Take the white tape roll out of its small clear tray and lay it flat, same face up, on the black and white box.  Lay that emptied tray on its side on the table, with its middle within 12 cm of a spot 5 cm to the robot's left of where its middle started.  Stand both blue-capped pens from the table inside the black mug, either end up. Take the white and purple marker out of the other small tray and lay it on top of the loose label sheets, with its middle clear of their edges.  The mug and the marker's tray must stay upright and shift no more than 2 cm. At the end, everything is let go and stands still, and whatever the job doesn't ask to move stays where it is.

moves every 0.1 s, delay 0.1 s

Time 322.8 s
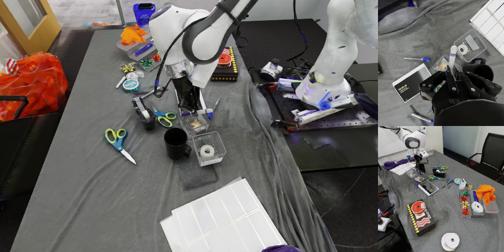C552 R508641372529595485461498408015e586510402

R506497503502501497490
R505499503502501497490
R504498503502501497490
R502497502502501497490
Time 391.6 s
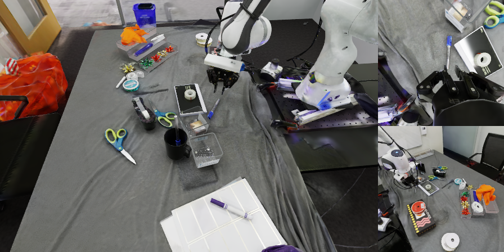C552 R535655415492598482409500541032e603499403

hold
R500503498
R500506498
R499515497
R498523497500501500500
R497530497
R496534498
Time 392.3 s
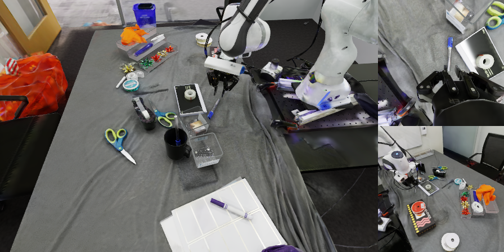C552 R535658413491598480409501542032e600501401

R496533500
R495530501
R495524503
R495518503
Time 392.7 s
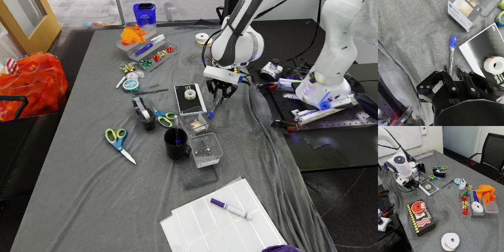C552 R535666411492598480409502542032e592506397

R496512504
R497507504
R497503504
R498502504
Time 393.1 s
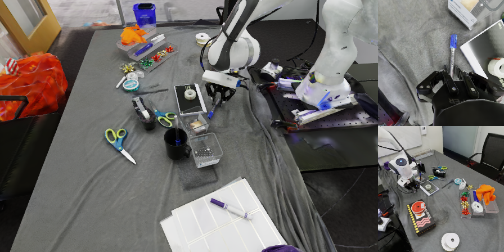C552 R534670411492598480409502542032e589509396

R499502504
R499502504
R499502504502500501468
R499502504502500501468
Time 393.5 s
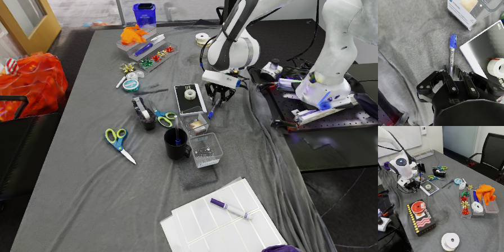C552 R534670411492598480409501542032e589509396

R501502504501500500472
R503502502501500499482
R502502503501500499489
R502502503501500499489
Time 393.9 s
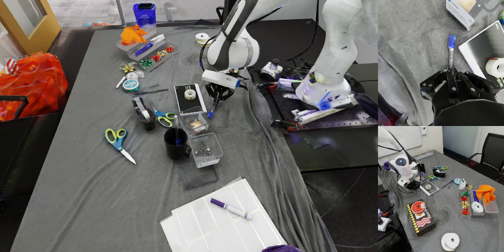C552 R533670411491598481409500542011e589509396

R502502503501500499489
R502502502
R502502503
R502502503
R502502503
R502502503
R502502503
R502502502
R502502503
R503498503
R503494503
R503480504502499500490
R503466504
R502444501505497502490
R502425494507494505490
R502410482512490509490
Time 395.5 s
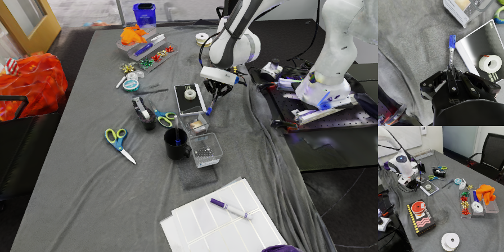C552 R531664415492599487408497539011e593506397

R504404472514487511490
R505403464518484512490e607460589
R503398462523480513490e607469587
R496391458529477515490e602477576
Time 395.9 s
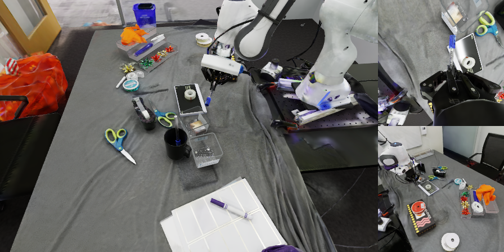C552 R527646413488599497405489529011e609497405

R490381455535474516490e597482564
R481377452542473517490e582486546
R469374453547473520490e564490527
R454384451550475521490e535494500
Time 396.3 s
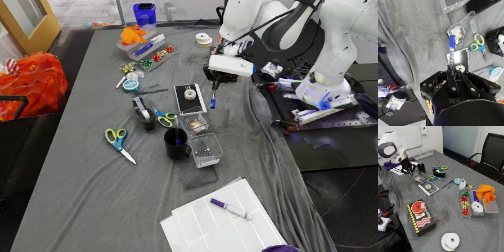C552 R527632399484598509402484506011e621492413

R443400448549478521490e505499476
R441432442543482516490
R443467440538485509490
R442492440537488505490
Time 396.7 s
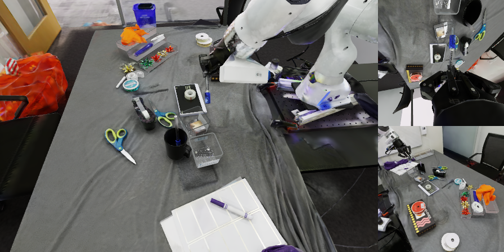C552 R514604381462583541409473470011e626492409

R439503439537489503490
R439511437537490503490
R440514437537490502490
R447519447533492502490
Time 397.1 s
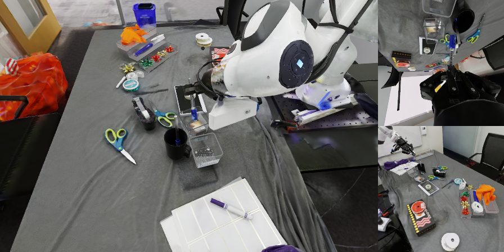C552 R501607363454566560414485451011e609500389

R453521455529493502490
R464517470521495503490
R472509481515497504490
R480496490510498505490
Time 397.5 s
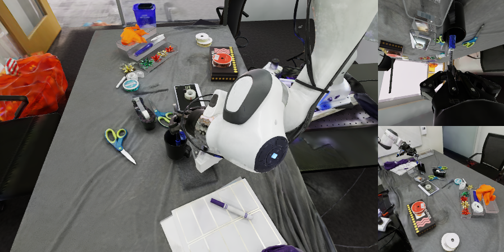C552 R491619350451552570418500443011e597515371

R486484495507499505490
R490477498506499505490
R492475499505499505490
R494477500505499504490
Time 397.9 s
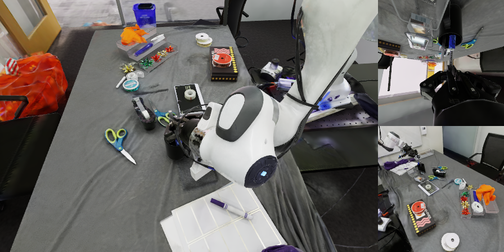C552 R489622348451549572418501443011e594521367

R495478500505499504490
R496482500504499504490
R498487500503499503490
R500492501
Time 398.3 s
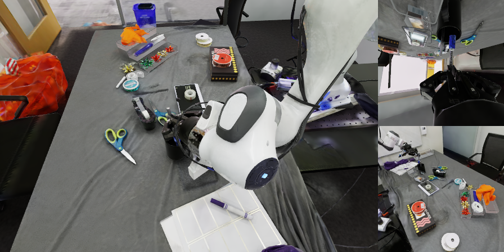C552 R487618348449546573418501442011e594521367

R501496502
R501499502
R501500502
hold
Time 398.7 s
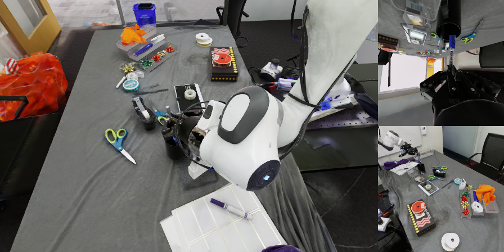C552 R487616348448543574419501442011e595521366

hold
hold
hold
R502501501
R502501501
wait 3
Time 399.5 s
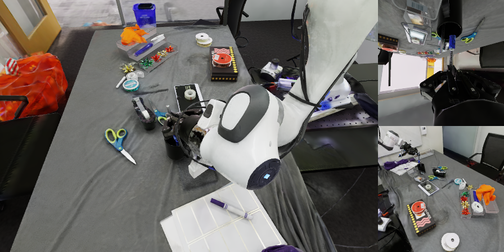C552 R487616348448543574418501442011e595520367

hold
R499501499
R499502498
R499504499
R498506500
R497516500
R497524501
R496535501
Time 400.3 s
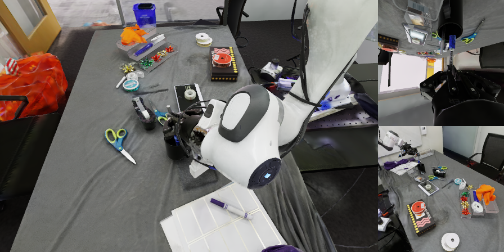C552 R488617349448544573419501442011e595520366

R495544501
R494549500
R493551500
R491547499
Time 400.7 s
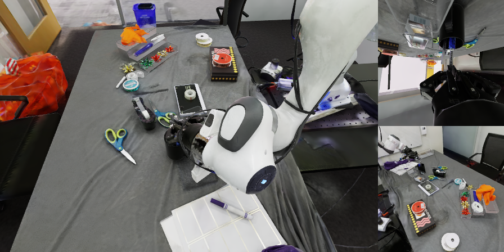C552 R489627349448544573419502442011e593524364

R489543498
R488535496
R487528496
R487520496
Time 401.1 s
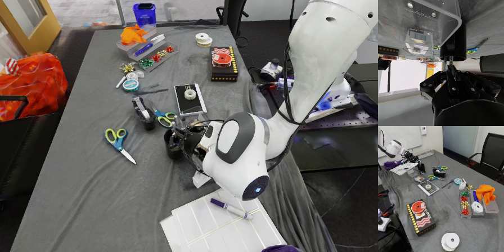C552 R490638350448544573419502442011e591529362

R488515496
R488510497
R489508497
R489507497499501501515
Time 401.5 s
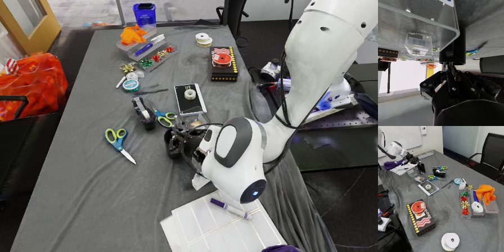C552 R489641350448544573419502442011e590532361

R489507497499501501515
R490508498499501501515
R492508498500501501506
R494507499
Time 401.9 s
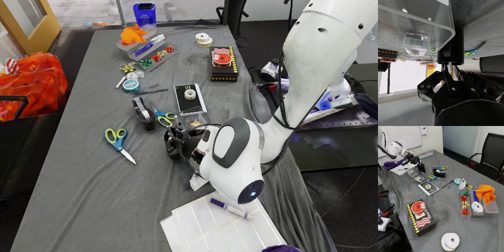C552 R488642349448544573419501442026e589533361

R497504498
hold
R501498500
R502497501
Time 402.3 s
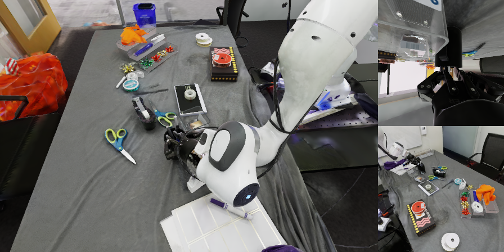C552 R486644349448544573418500442026e588535360

R502497501
R502497501
R502497501
R502497501
R502497501
R502497501
R502497501
R502498500
R502498500
R503496500
R503495499
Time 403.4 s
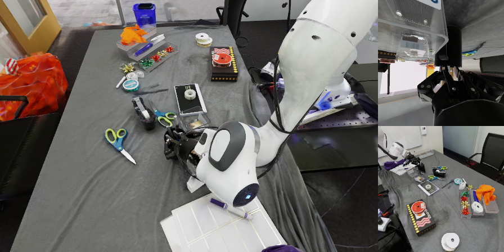C552 R486643349448544574418500442026e588535360

R505490497
R508485494
R511478491500499496500
R514472488499499492500
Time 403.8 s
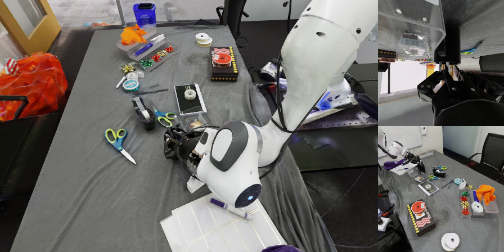C552 R486640347448543574418499442026e589534360

R519473487499498482500
R521476487498497474500
R523486488496496465500
R521495489495494459500
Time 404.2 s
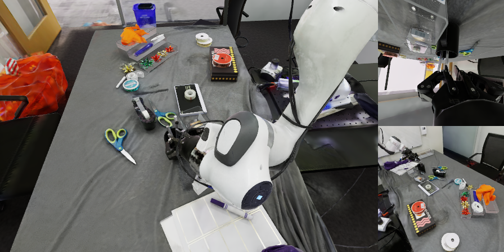C552 R489633343451549572420508441026e591529361

R519504490493492456500
R517510490492491455500
R516514489491490455500
R516516487490489456500
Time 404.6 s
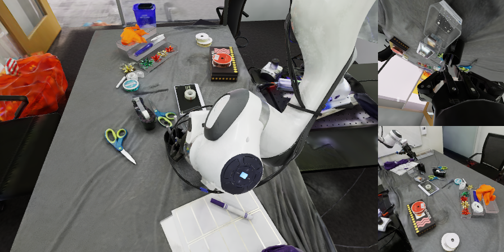C552 R496631339471568567432534435026e589525367

R515517485488488456500
R514520483486487457500
R513522483484486457508
R512522483482486458508
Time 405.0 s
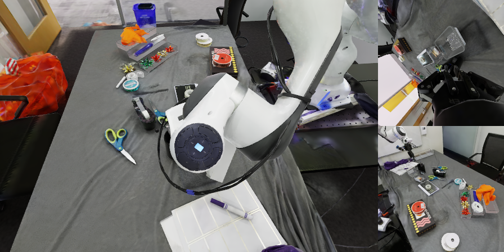C552 R503634336500583556463552423027e583528372

R511522483480487459505
R511522483479487459500
R510522483477487460500
R510523484476488461500
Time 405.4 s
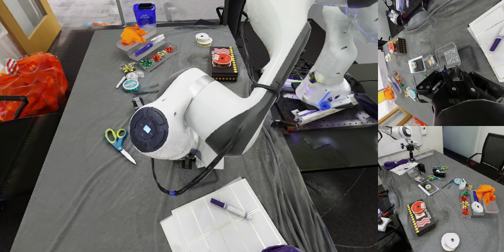C552 R508637333528586544496546411034e575537375

R508524487476489465500
R507524489476491469500
R504522492481494477500
R502518494485497483500
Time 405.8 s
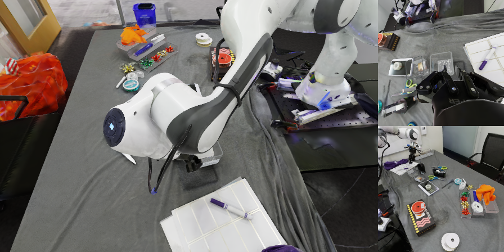C552 R513642331552579532520525405034e568551376

R499513495490499490500
R497508495493501494500
R496504496495501497500
R496503497497502498500
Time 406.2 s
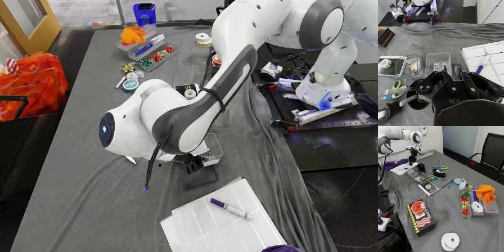C552 R514645330559576527525514404034e566561376

R496503498497502499500
R497504499498502499500
R497504499
R498503500
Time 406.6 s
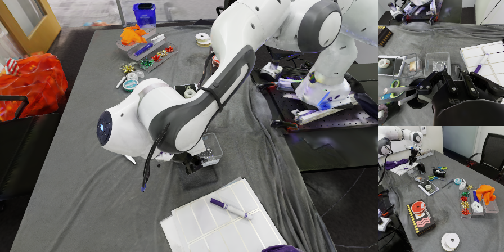C552 R514645329560576525525513404034e566563376

R498502500
hold
hold
hold
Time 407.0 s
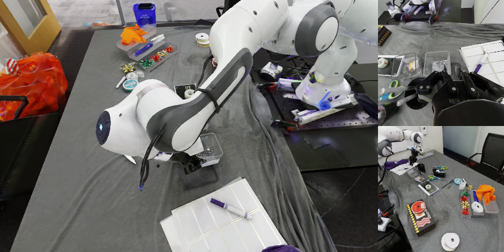C552 R513646329561576524524512404034e566565376

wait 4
R504502502
R507505502500498500500
R514513505
R519520507500497501500
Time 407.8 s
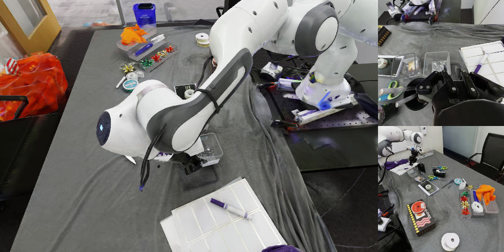C552 R514647329561575524524511404034e565565376

R521522509500497501500
R523521512501497501500
R520516513
R517512512
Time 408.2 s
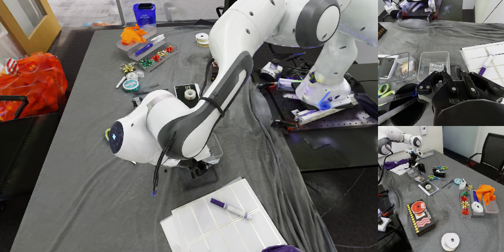C552 R519654330562575525526510404034e565560378

R512506510
R509503508501499503500
R505500506501500503500
R503499505501500503500
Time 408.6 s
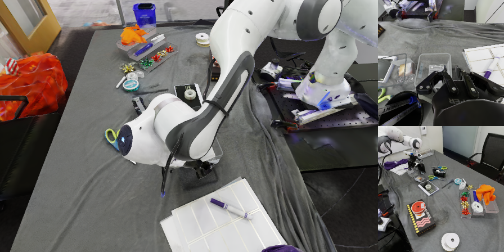C552 R522657331562574525527510404034e565557380

R502499504501500503466
R501500504501500503466
R501500503500500503470
R503500504501500503480
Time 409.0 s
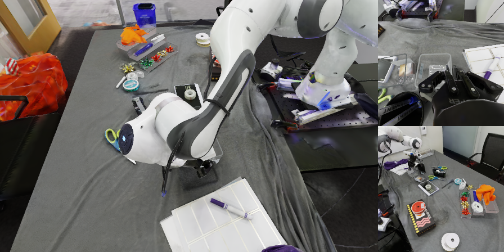C552 R522657332562574525527510404020e565556380

R505500505502500501490
R506501504
R505499503
R502496501
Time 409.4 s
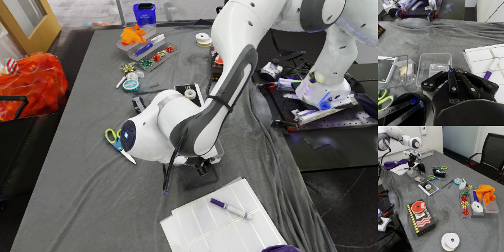C552 R522656332561576525526511404003e565552382

R499488501
R498481500
R498480500
R500481501
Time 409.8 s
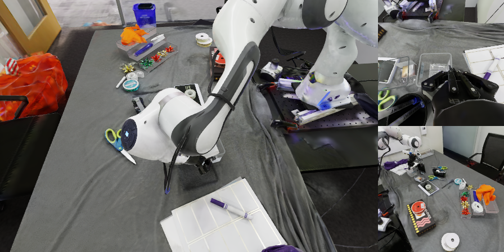C552 R522654332560576526526512404003e566551382

R501486501
R502492502
R503495502
R503497502
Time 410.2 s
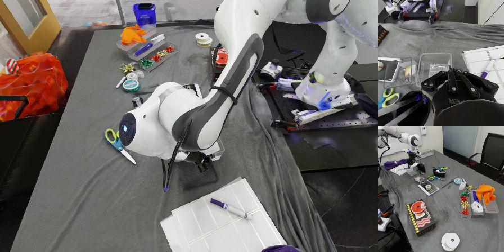C552 R522651332559577525526512404003e566548382

R503497501
R502496501
R501496500
R500497499
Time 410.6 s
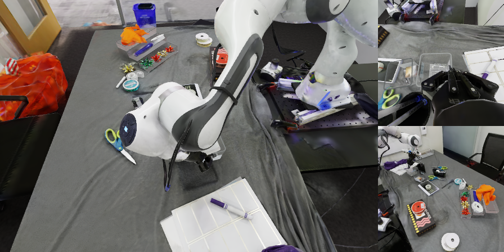C552 R523650333560576526527512404003e566548382

R498498499
R497499498
R498500498
R498502498
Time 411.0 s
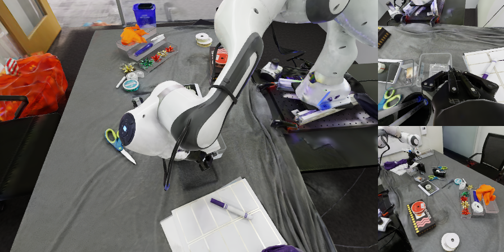C552 R523649333560575527527512404003e566548382

R499503498
R500504498
R500504498
R500503498
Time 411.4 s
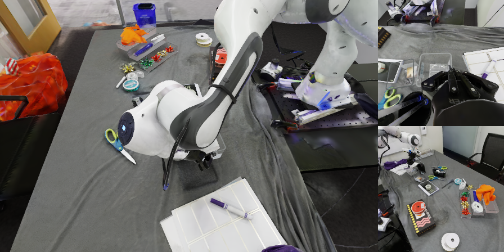C552 R522649333560575526527512404003e566548382

R500502498
hold
hold
hold
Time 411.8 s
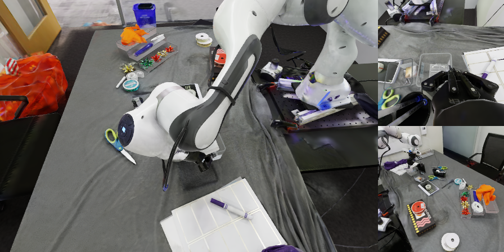C552 R522650333561575526526512404003e566549382

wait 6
R502498501499500503497
R505496501499500505497
R511492500497501511497
R518488499495502517497
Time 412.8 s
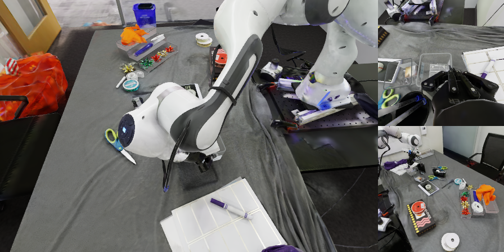C552 R522650331559576525526512404003e567547382

R526484501494503524497
R533480506494504528497
R537481512494504531497
R540485518495503531497
